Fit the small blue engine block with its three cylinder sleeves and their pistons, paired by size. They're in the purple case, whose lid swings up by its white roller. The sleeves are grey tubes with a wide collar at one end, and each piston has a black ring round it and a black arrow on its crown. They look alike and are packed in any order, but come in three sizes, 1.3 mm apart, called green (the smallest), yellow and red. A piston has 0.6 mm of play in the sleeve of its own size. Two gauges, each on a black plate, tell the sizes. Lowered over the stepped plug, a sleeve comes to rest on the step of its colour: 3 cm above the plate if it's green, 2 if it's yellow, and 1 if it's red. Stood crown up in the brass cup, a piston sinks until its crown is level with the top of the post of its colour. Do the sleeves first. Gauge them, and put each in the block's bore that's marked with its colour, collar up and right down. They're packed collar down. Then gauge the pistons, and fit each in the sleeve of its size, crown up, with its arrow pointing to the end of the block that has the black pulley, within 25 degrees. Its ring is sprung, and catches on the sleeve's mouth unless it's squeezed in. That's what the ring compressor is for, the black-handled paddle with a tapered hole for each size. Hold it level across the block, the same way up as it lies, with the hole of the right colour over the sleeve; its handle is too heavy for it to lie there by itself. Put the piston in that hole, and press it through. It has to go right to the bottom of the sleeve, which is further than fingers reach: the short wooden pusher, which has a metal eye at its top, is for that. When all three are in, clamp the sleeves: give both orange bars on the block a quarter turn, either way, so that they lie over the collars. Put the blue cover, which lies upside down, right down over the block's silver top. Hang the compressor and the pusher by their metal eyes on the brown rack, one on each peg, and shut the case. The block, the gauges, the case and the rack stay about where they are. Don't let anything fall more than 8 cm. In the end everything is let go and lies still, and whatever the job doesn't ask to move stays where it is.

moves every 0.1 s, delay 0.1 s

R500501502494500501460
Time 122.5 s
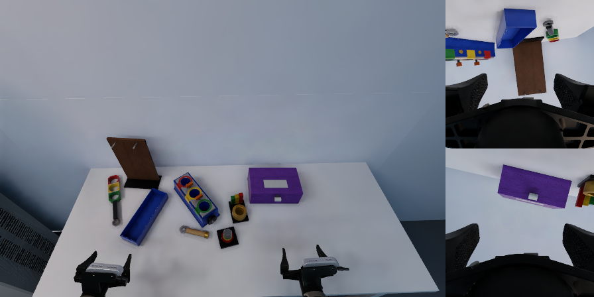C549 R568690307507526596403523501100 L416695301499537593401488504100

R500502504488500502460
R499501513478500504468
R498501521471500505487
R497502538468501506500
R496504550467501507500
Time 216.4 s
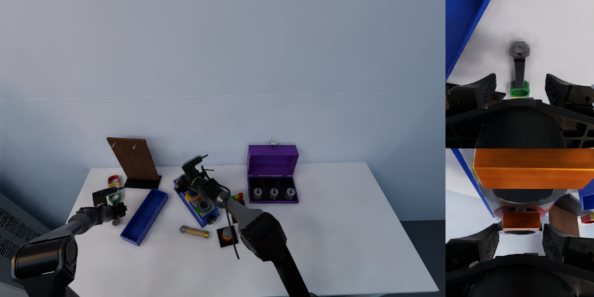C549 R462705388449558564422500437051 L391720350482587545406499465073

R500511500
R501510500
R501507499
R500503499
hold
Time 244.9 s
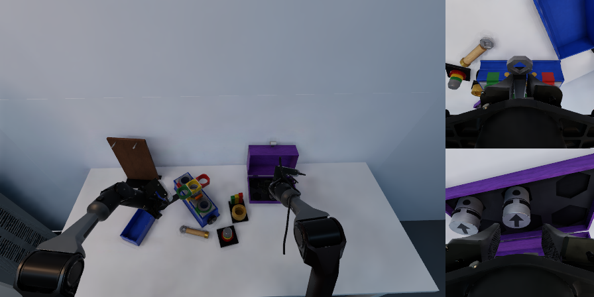C549 R562715379517582554404502526049 L446700346538588530439499579018

R503511498
R503510498
R503510498
R503510497
R503509497
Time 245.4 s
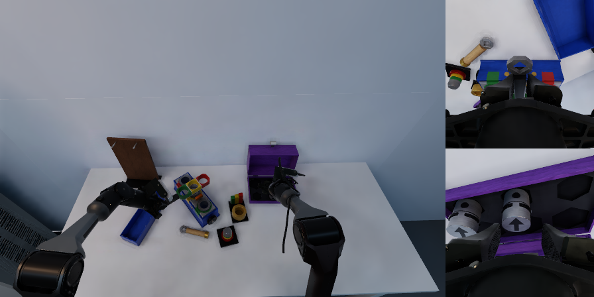C549 R563716379516582554404502526049 L446700346538588530439499579018

R502506499
R501502500
hold
hold
hold
R500500500500500500475
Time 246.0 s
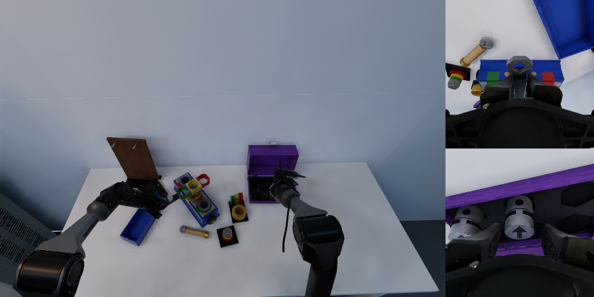C549 R563718379516583553404502527049 L446700346538588530439499579018

R500500500500500500475
R500499500500500500486
R500500500500500500492
R499500500500499500492
R499500500500500500492
R500492501
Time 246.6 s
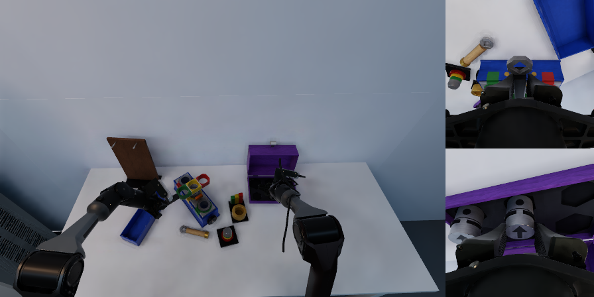C549 R563718379516583553404502527033 L446700346538588530439499579018

R500484502
R497474500501499500490
R495463499502498500490
R475460491501490499490
R456462483499482498490
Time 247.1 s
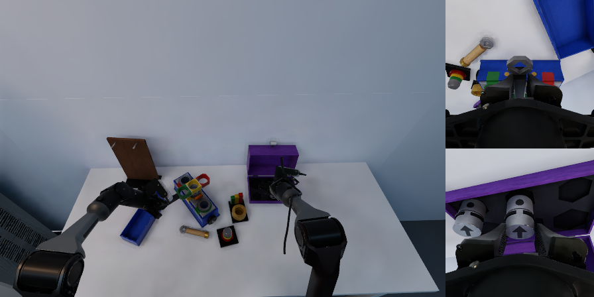C549 R563713378516584552403503524033 L445700346538588530439499579018

R437470474496474498490
R427477468493469498490
R425485463491466499490
R424489461490465499490
R436496467491470500490
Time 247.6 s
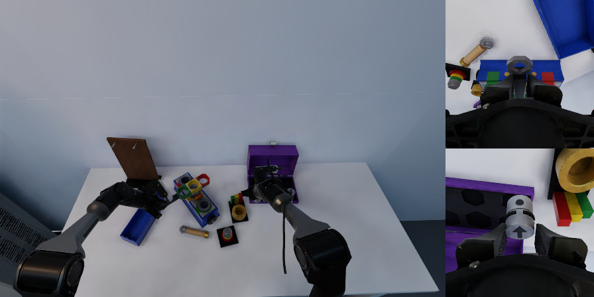C549 R537704368498588548401506486033 L445700346538588530439499579018

R449502474491476500490
R470506486494485500490
R483511494496492500490
R492508498498497500490
R494503499
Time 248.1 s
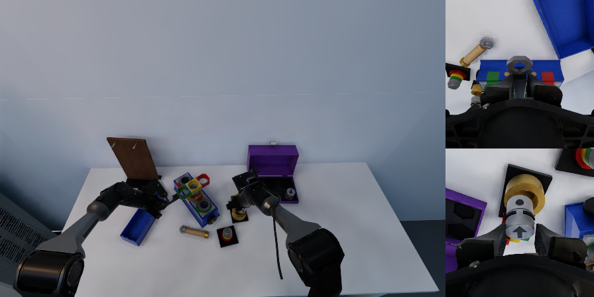C549 R522708360488592537408505460033 L445700346538588530439499579018

R495498500
R495497500
R494497500
R494497500
R496497500
R497498501
R498498501
R498498501
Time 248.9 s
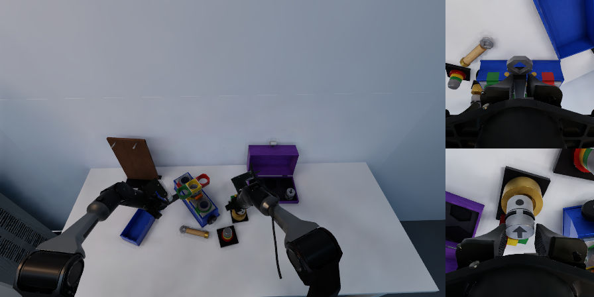C549 R520709359488592536409504459033 L445700346538588530439499579018

R499498501
R500498502
R500498501
R500498501
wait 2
R500502500
R501504500500500501490
R501506500
R502508499499500502490
R503511499
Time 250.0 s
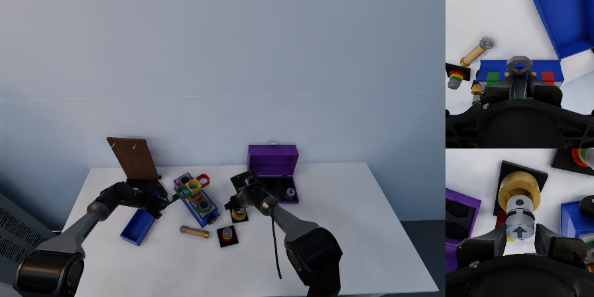C549 R519708360486591538409503459033 L445700346538588530439499579018

R504513499
R503513499
R504513499
R505513496503501501490
R506512494508501503490
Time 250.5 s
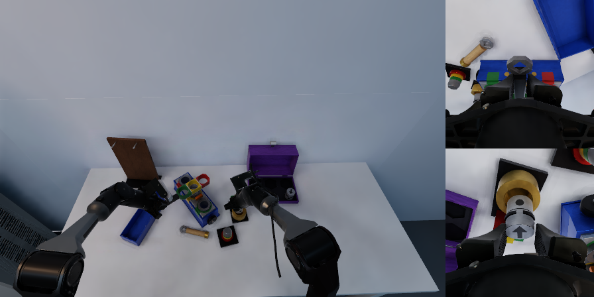C549 R519711361484591539409502459033 L445700346538588530439499579018

R506511493511501504490
R504507495512501505490
R503507497508501503490
R502508498504500502490
R502509498
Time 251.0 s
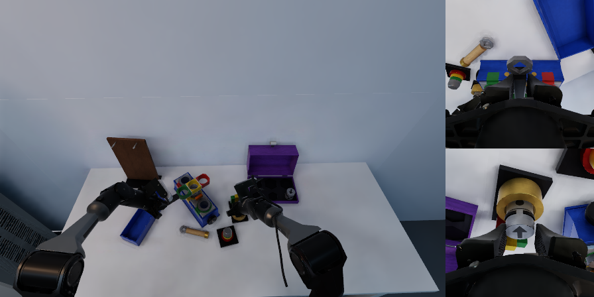C549 R520713359480584550409502460033 L445700346538588530439499579018

R502510498
R502512498
R502514498
R502514498
R502516498
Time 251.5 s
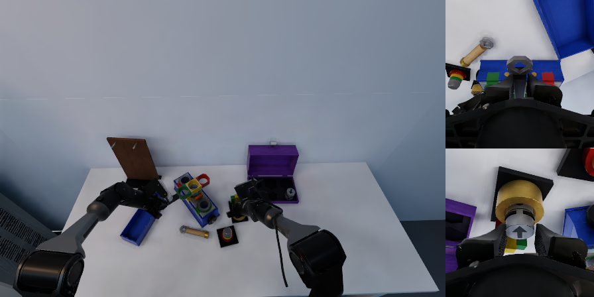C549 R520715359479583551409502459033 L445700346538588530439499579018

R502514498
R502510498
R502509498
R500500500500500500490
hold
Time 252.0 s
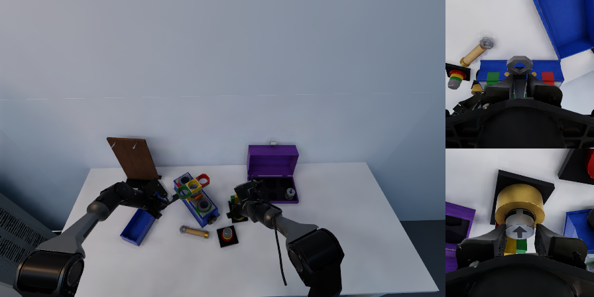C549 R520716359478583551409502459033 L445700346538588530439499579018

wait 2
R500501500500500500514 L508500495500503500490
R500501500500500500514 L516501489500507500490
R500502499499495498510 L525501482500511500490
R501502498497490496500 L532501477500514500490
R501503497496481495500 L529500479500512499490
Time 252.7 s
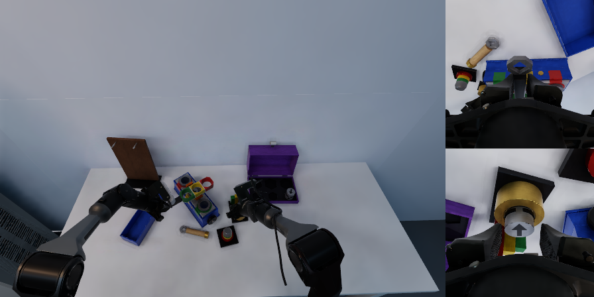C549 R519715360477582551411503455045 L451700342539588527446498584018

R503506495494476494500 L523500484500509499490
R502509493495471497500 L514500490499505499490
R501510491495469500500 L508500494
R500509491498471503500 L505499497
R499507492500474505500 L505499497
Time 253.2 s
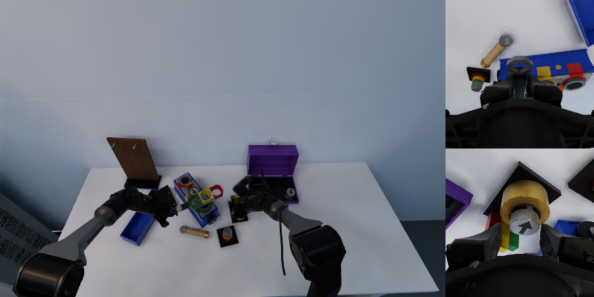C549 R518715361465584540430505428045 L455701339541588525452498588018

R498506493500480505500 L505499497
R498505493500486505500 L505499497
R498505494499492504500 L504499498
R499505494498496502500 L503499499
R500506494497498501500
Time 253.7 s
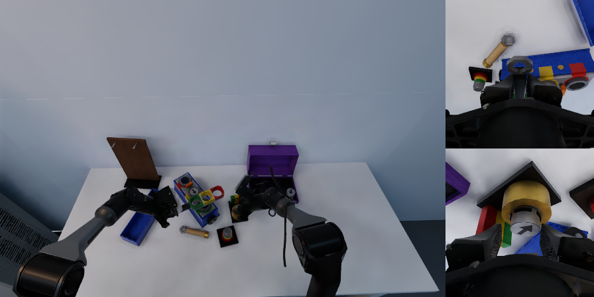C549 R517715361452581535447505415045 L456701339542588524453499588018

R501506493496499501500
R501506493496499501500
R501506494497499501500
R500504496
R499503496
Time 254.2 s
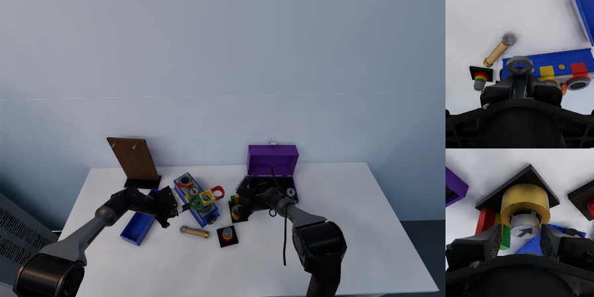C549 R518716360451581533448504415045 L456701338542588523453499588018

R499502497
R500501498
hold
hold
hold
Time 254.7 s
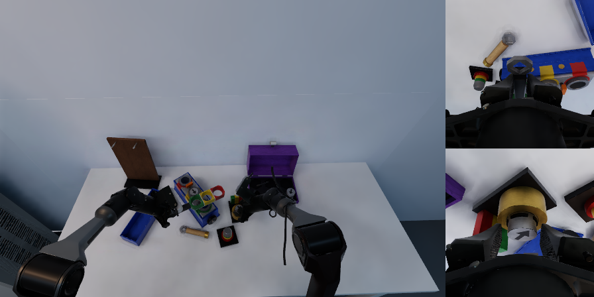C549 R517717359451581532448502415045 L456700339542588524453499588018

hold
R500500500500500500479
R500500500500500500479
R500500500500500500488
R501500501500500499492
R501500501500500499492
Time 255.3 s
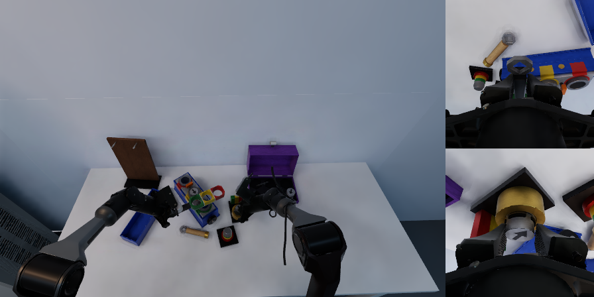C549 R517717359450581531448502414033 L456700339542588524453499588018

R501500501500501499492
R500493502
R500486503
R500479503
R500472502
R497463499504496500490 L508503504
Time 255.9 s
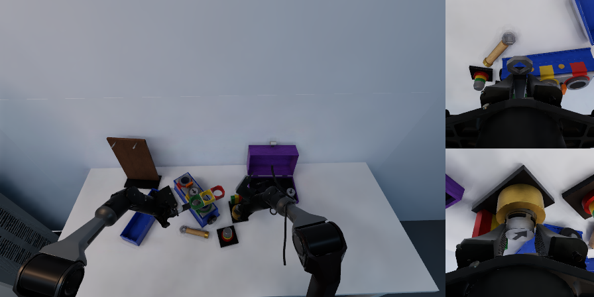C549 R518715359452582530447500415033 L456700339542588524453499588018

R495457496505495501490 L517506509
R481449484504486500490 L520510510500499500490
R468444474503477500490 L518513511
R451446472502473498490 L510514509
R440451473501472496490 L504513507
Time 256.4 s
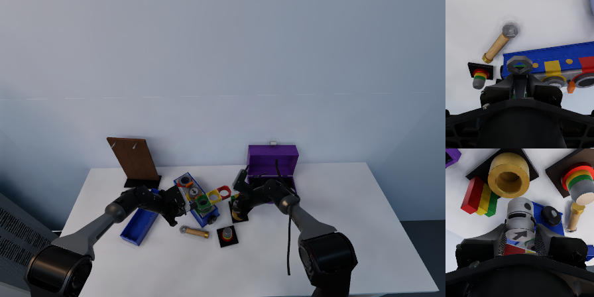C549 R511700354448582525461503408033 L463703341543588522454500589018

R437461490501483496490 L500513505
R438470506502493497490 L500514504
R448486523501505499490 L499512502
R457495534501512501490 L498510500
R473502528500511501490 L498507499
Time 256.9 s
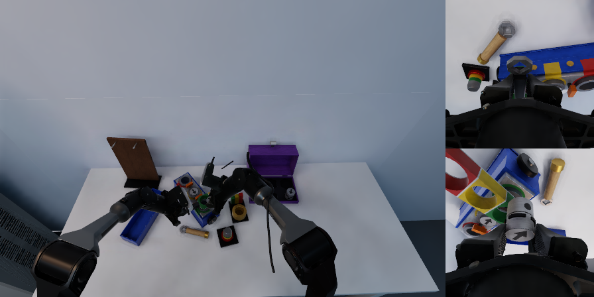C549 R485689354448584516475503403033 L464706342543587524453499588018

R484506521501509501490 L498506500
R492502512502504501490 L498506500
R495497508503502501490 L498506500
R496494505503500501490 L498503500
R496493504503500501490 L499502501
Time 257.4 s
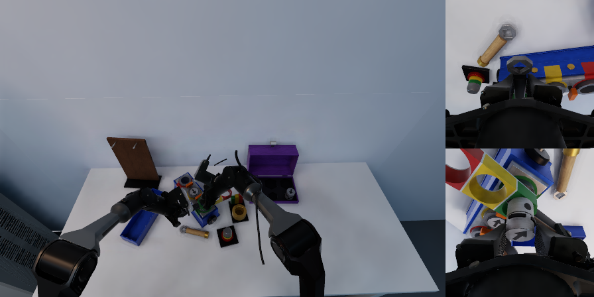C549 R482692358450585518468501405033 L464707342542588524453499588018

R496492504503500501490
R496492504503500501490
R496493503503500501490
R497495502
R498497501
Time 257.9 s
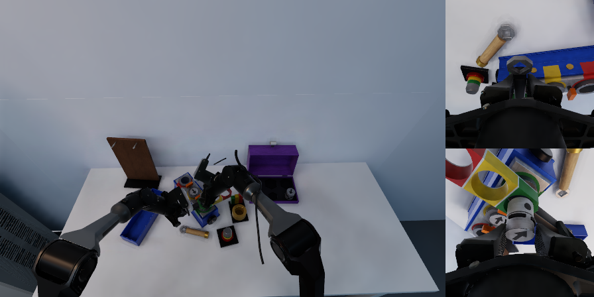C549 R481691359450584520468503405033 L464707342542587524452499588018

R499497501
R500497501
R500498501
hold
hold
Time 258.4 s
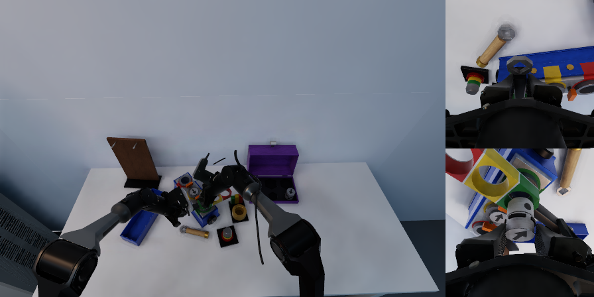C549 R481691359449584520468504405033 L464708342542588524452499588018

hold
R500502500 L499500499
R499505500499500498490 L499501499500500498490
R499508500498500497490
R499511500497500497490 L499501500499500497490
R499512498496500497490 L498500502
R499513496496500497490 L497501502
R499513496496499496490 L498501500499500498490
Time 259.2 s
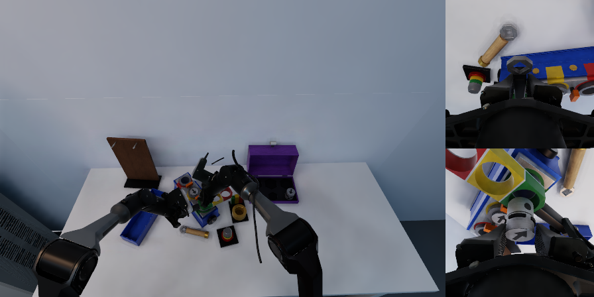C549 R480693360451585521467504406033 L464708342545586523453501588018

R500514496496499496490 L499502500498500497490
R500512496496499496490 L499501500498500497490
R500513496496499496490 L499501499498500497490
R500513496496499496490
R500513496496499496490 L499501498498500498490
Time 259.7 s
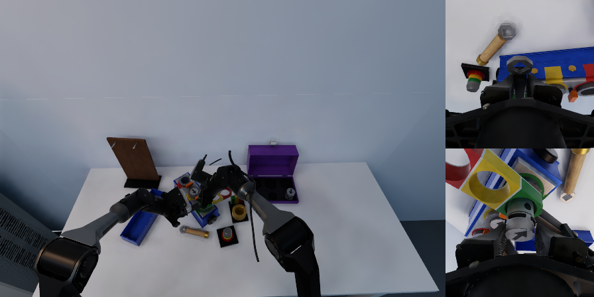C549 R480696360454587519467504406033 L464709343547585524452502588018

R500514496497499496490 L499501498
R500514496497499496490 L499501498
R500512496497499497490 L499500497
R500510497497500498490 L499500498
R500509497 L498500498
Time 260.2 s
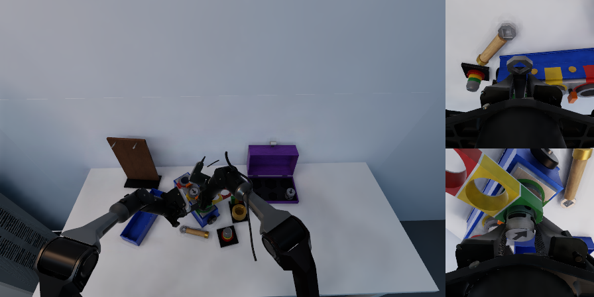C549 R479699360457588518468504405033 L464709343548585523452503588018

R499509497498500500490 L498500499500500500490
R499509498499499501490 L498500500501500502490
R501510498501499505490 L498499500502500504490
R502511497502499508490 L499498501503500506490
R503509498502500510490 L499498501503500506490
